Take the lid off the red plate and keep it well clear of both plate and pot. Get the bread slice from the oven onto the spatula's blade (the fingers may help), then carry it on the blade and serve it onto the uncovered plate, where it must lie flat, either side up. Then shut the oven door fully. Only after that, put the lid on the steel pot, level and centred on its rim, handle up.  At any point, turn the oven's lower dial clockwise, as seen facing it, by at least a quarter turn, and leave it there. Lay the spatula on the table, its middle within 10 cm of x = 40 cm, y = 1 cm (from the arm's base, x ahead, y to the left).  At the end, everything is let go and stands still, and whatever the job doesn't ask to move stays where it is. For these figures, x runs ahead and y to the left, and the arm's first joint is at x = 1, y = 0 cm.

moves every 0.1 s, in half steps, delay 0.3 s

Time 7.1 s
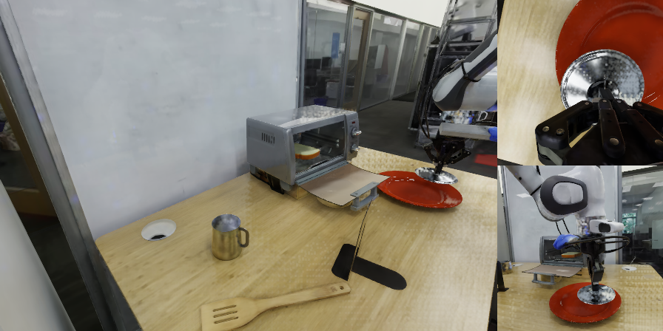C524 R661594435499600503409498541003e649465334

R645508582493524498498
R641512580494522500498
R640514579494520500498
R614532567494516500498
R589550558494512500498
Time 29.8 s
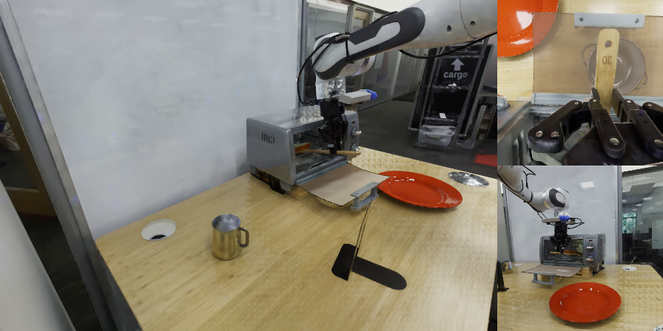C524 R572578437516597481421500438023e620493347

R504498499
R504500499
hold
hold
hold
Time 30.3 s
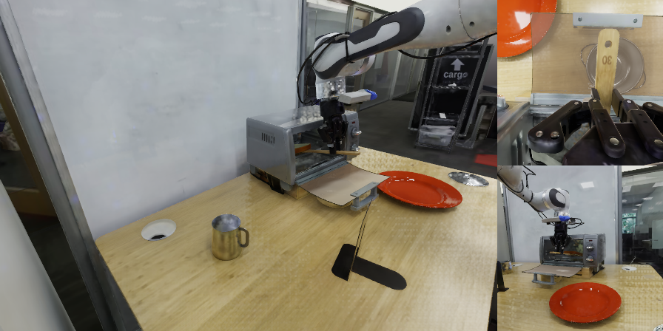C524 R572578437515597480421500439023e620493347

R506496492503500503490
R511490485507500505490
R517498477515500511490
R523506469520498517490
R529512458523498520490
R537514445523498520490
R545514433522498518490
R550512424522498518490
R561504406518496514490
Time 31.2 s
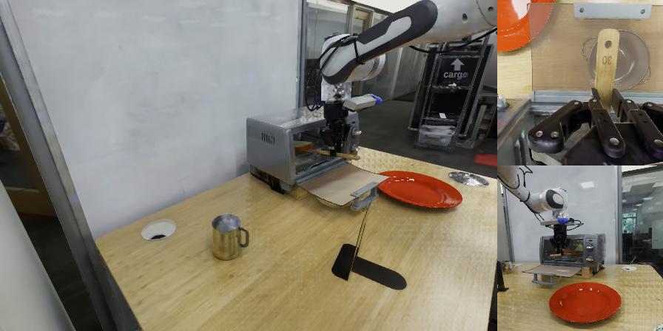C524 R573580438509599489420500440023e623483342

R570498389512496511490
R576492381511494509490
R578490377509494508490
R578488377509494508490
R578490377509496508490
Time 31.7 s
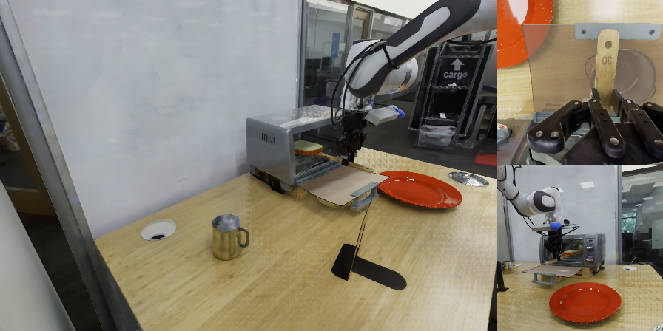C524 R581584428501600498420500440023e630469332

R579488376509496508490
R584486372508496506490
R591484373507504505490
R596484377505512503490
R598486394505532503490
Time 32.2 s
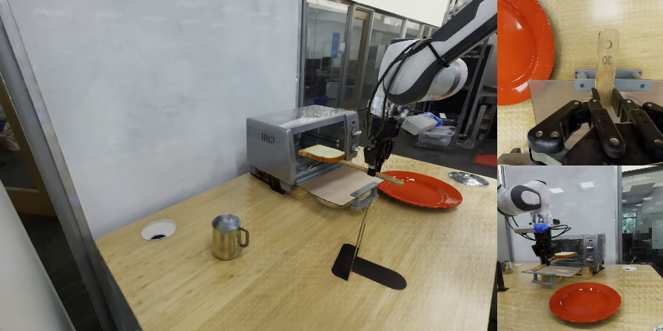C524 R594585410499600500419499441023e638457319

R599490409504548502490
R588492430506560500490
R578494446504564499490
R567496461504566499490
R563498471504566499490
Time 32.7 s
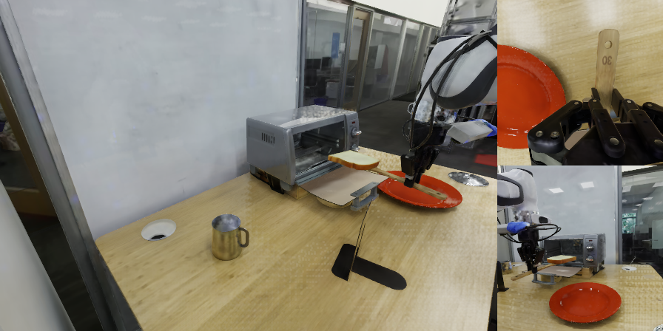C524 R612585394499600498411498455023e646450305

R559500479503568497490
R555502483503568497490
R547500487503562497490
R542500487503554497490
R526498487503536497490
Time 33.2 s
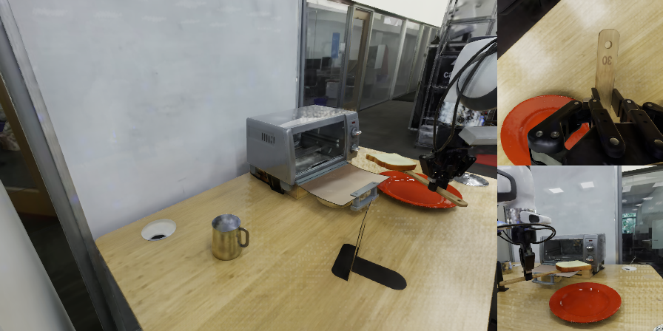C524 R624585389499600496400499497023e650449300

R515496487504520499490
R506494486504508499490
R502494487504504499490
R501494486
R501494486
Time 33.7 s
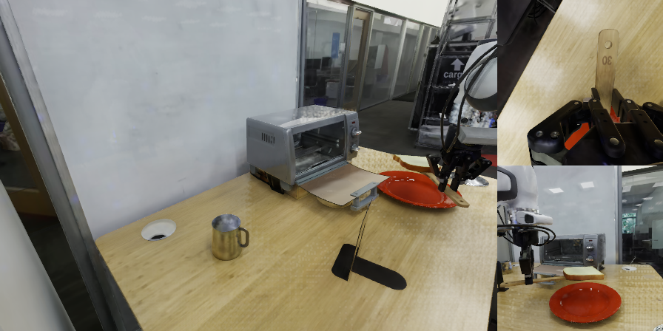C524 R631586389499600495403500524023e651449300

R501494489
R500494492
R502496496
hold
hold
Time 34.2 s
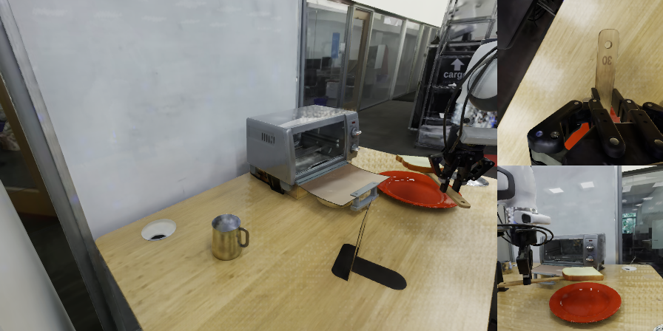C524 R631586388498600496403499526023e652448299

R501502504
R501502504
R498502504
R498502504
R498502504
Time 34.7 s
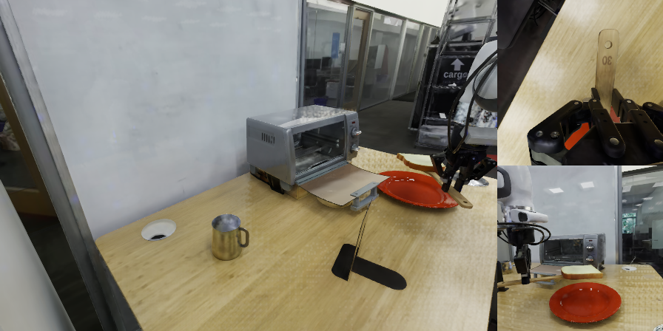C524 R631585387499600498403499525023e652448297

R498502504
R498502504
R501510507490498501490
R504520510480498505490
R504526513468498507490
R505532514461498511490
R502530520462498512490
R500528521464496514490
R497518521465496512490
R495508521467496514490
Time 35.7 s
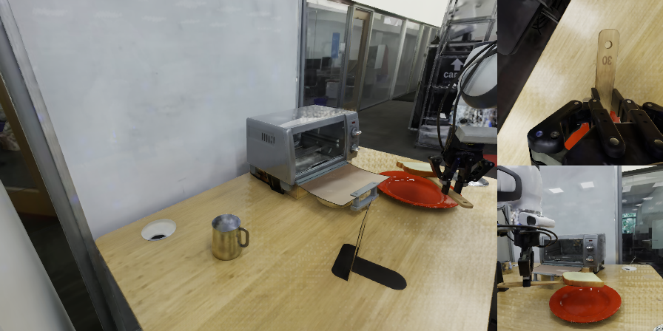C524 R632588387498599487404501526023e651450304

R493500522467496514490
R493494522469496514490
R492494518477496513490
R492496512485496510490
R486498491490498509490
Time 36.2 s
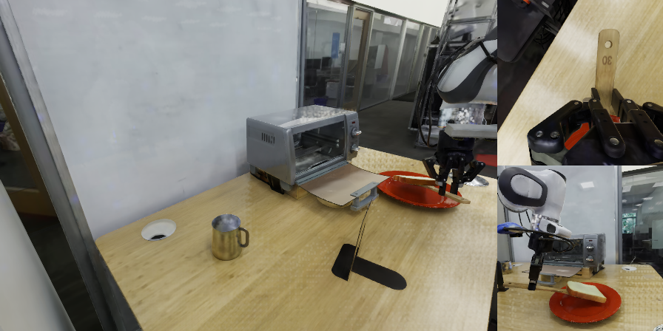C524 R633590390494595469404503526023e649454316

R482496471492498509490
R479492455492498509490
R476492443494496508490
R474488435495496510490
R471484432497498508490
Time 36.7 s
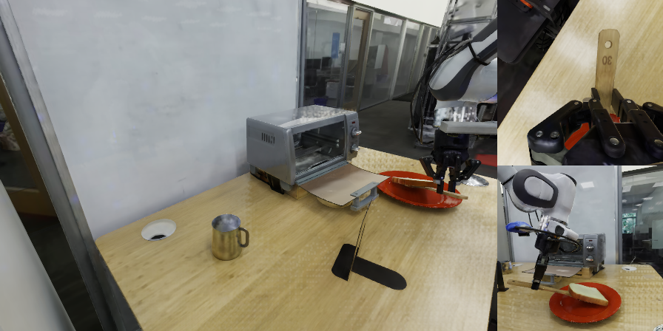C524 R633590392493593464404503526023e648456320

R473482430498498510490
R474482432500500508490
R474482435500500508490
R474480435501502507490
R473476436501502507490
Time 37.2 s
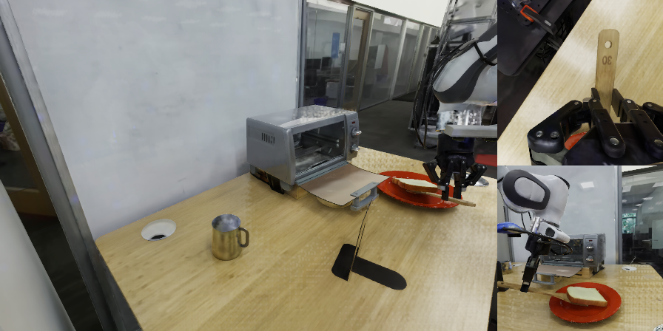C524 R631590384493592461403503524023e648454316

R473474436501502507490
R473472436502502506490
R474470435502504506490
R473470425511504503490
R471472416520504501490
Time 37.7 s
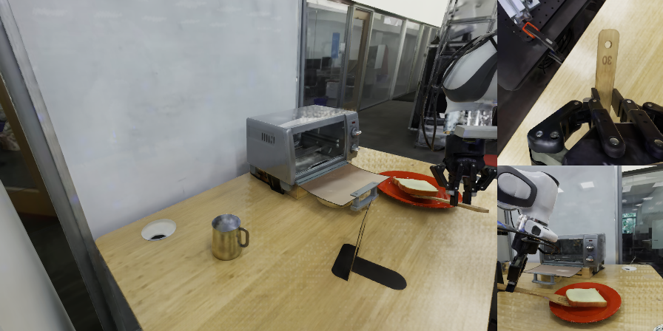C524 R629588374493591460403502523023e649451309

R474474416524502500490
R478474418524502500490
R486478440518502500490
R495484459513502502490
R498490477507500502490
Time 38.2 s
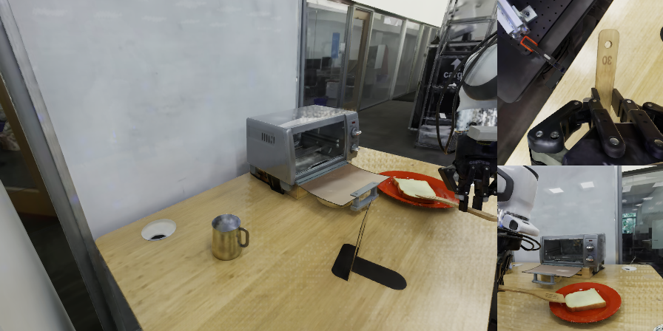C524 R626586365493593465403502524023e651448297

R499496487
R498498491
R498498491
R498498491
R496496493
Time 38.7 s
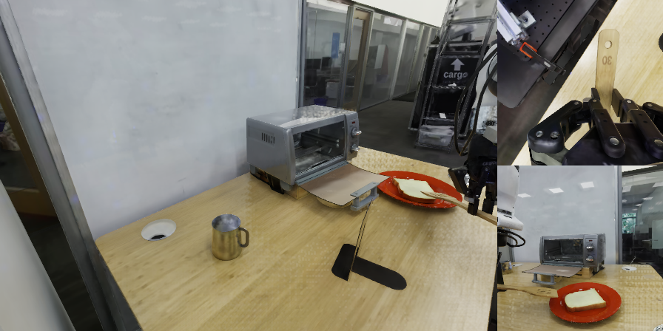C524 R624583359493596472403501525023e654447286

R497496497
hold
hold
hold
hold
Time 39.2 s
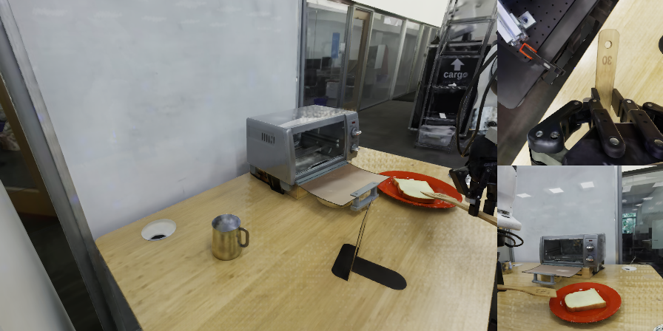C524 R624583358493596472403500524023e655447284

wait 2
R478514493507498499490
R457528488511496498490
R425546476523494496490
R403560466529492493490
R392570460532492493490
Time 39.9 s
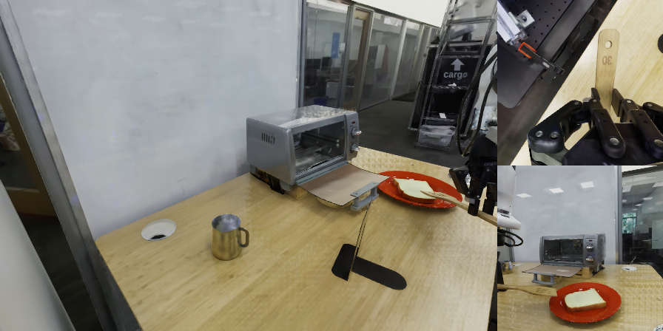C524 R623583358493596474403500524023e655447284

R390576458532490493490
R415580468524492494490
R439584479517494495490
R466584492509498498490
R482584500
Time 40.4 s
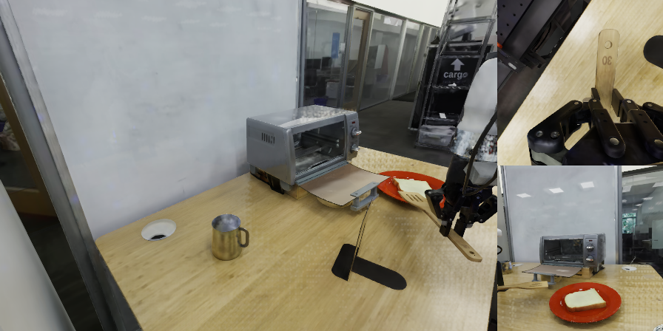C524 R606593352498600494402499519023e651447285

R491574502
R494564502
R494554505
R494548508
R494536511
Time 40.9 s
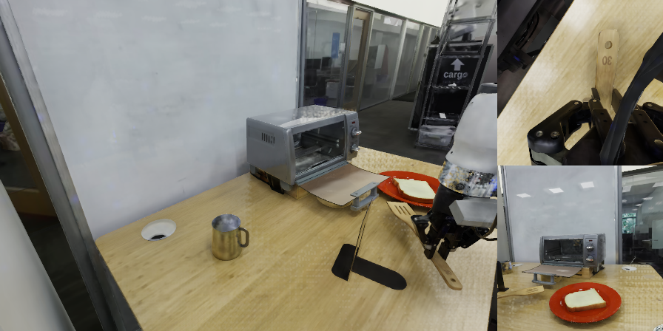C524 R600605350499600501401499517023e643449295

R494526511
R494518511
R497514511
R497512511
R498512510
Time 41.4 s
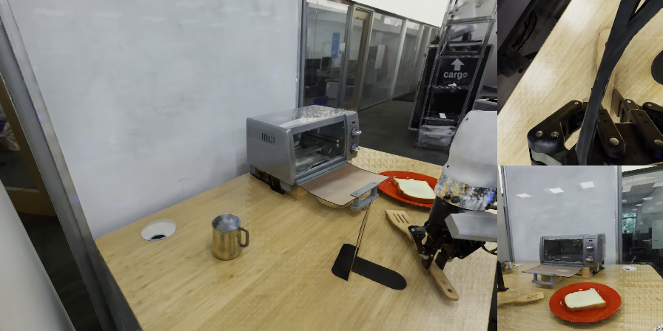C524 R600611349499600501401499517023e640451303

R497510508
R497508505
R497506503
hold
hold
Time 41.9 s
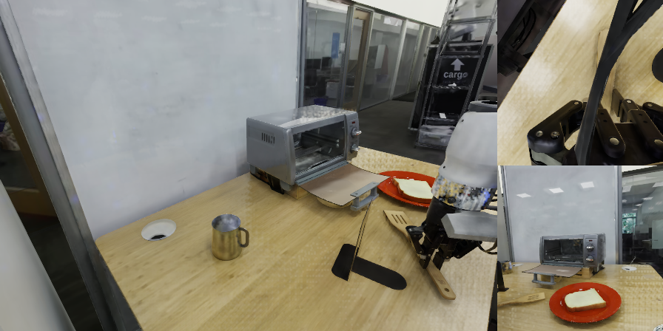C524 R600612350499600500402499517023e639451305

R499498496
R500498494
R502498496
R502498496
R503498497
R503498497
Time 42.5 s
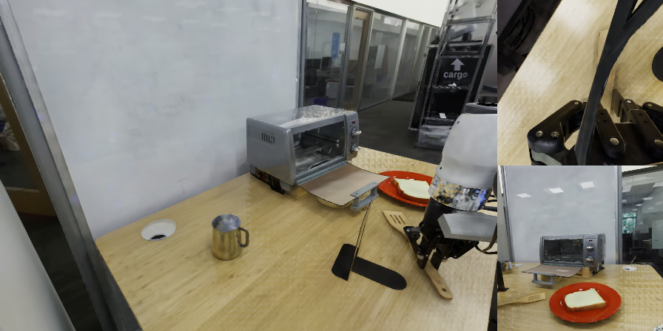C524 R599613351499600500401499517023e639452306

R503498497
R503498497
R503498497501500499514
R503498497501500499511
R501498499501500499511
R503496500
R503470503
R503446503
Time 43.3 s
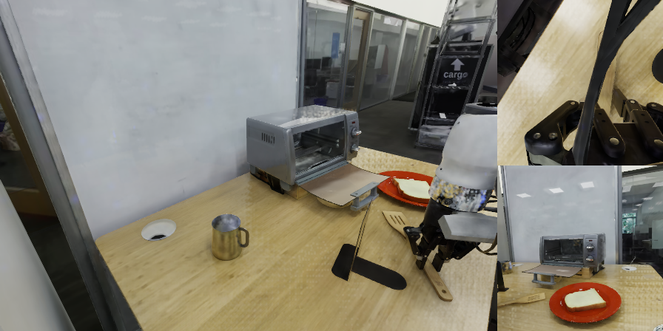C524 R599613350500600500401500517032e639452306

R505416514501502504500
R510394523502502506500
R519400558506506516494
R529416587510510526494
R538446606510514532491
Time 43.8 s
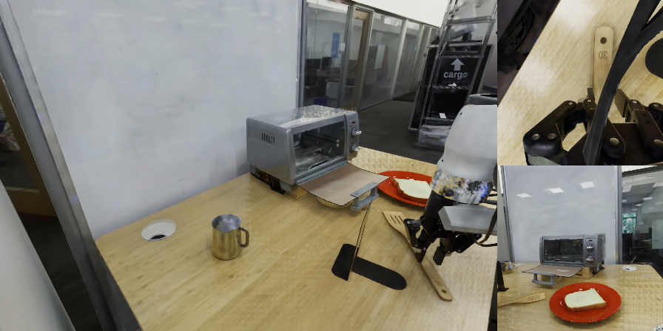C524 R599607352499600501402498520034e641450301

R536472613509516535495
R527490621512516535491
R518500626514514533495
R516508636514514533492
R518514647515516532495
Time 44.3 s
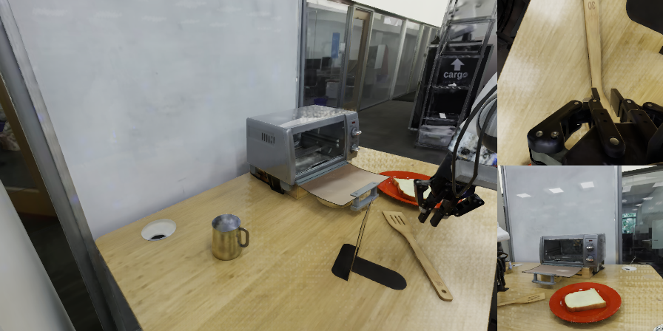C524 R606594369482598509407480530022e648448293

R519516660516518536490
R520516670516518539494
R522516668516518539491
R524516666518518538500
R516516636515514529493
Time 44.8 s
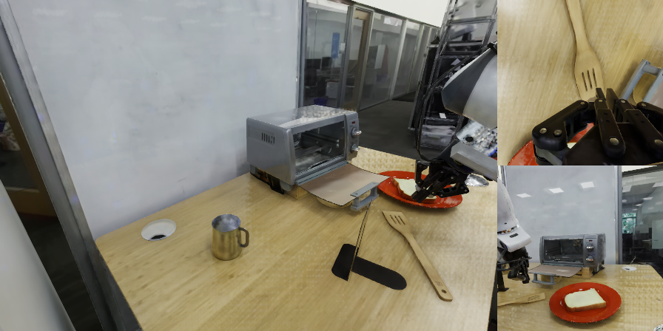C524 R611592391462590522420456540009e646450303

R509516610513508523500
R497516572509504513500
R490514546507500507500
R488512529505498503500
R489508521505496503500
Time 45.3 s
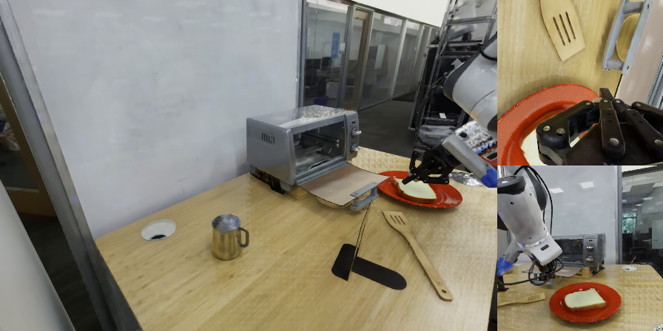C524 R617592413449579534435439545000e645455317

R489508518505496503500
R491508516505496503500
R494510514
R498508510
R501506507
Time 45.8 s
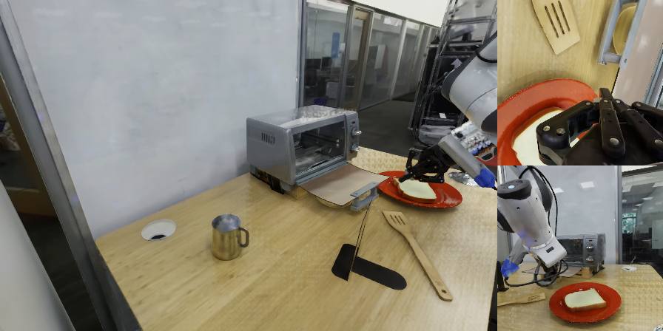C524 R616592417447577535437437544000e644456319

R501502504
hold
R501496499
R501496499
R500496497
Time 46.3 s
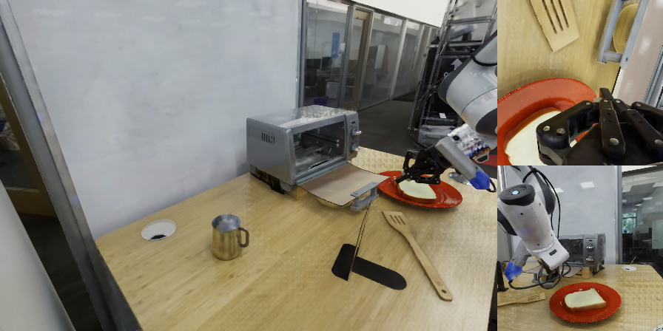C524 R615594418447577536436436543000e644457322

R500496497
R500496497
R500496497
R500496497
R500496497
R493510507
R486524515
R479538524
R474554534
R472560535
R472562535
R479548527
R485534519
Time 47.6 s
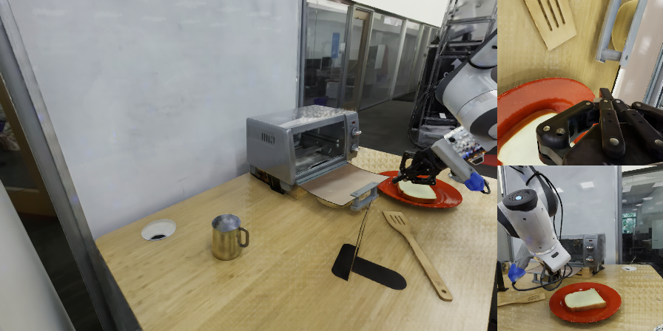C524 R614596421446576537437435543000e643459324

R486508515500502500500
R486488515
R484470515503502503500
R484454515505504506500
R479430519508506512500
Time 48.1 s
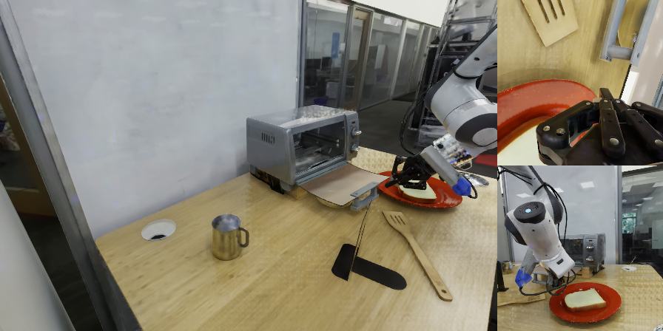C524 R612601424446576536437435543000e640463329

R477406523512510516500
R471382531517512522500
R464364538521512527500
R458362543524510530500
R455370546524510530500
